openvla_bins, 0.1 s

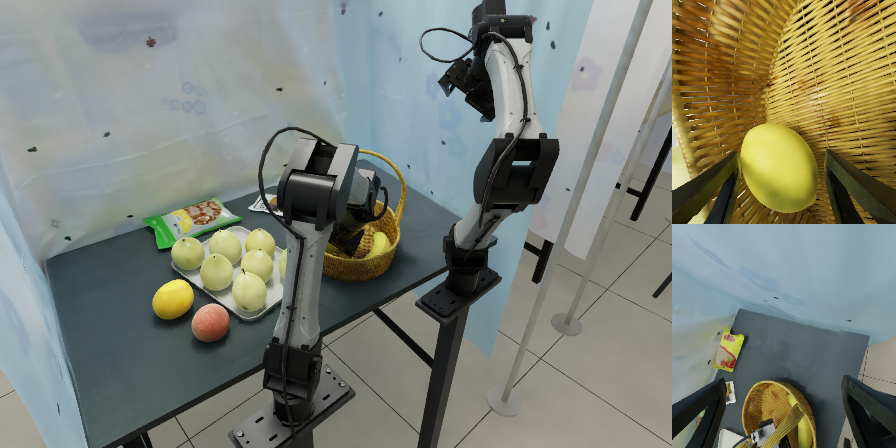R 286 -261 977, 4 22 97, 74 65 -18, 91. L -21 45 1103, -40 38 83, 82 56 13, 67. Camera 719, -1 -82 -58

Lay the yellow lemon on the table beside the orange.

128 128 128 128 128 128 238 128 128 128 128 128 128 172
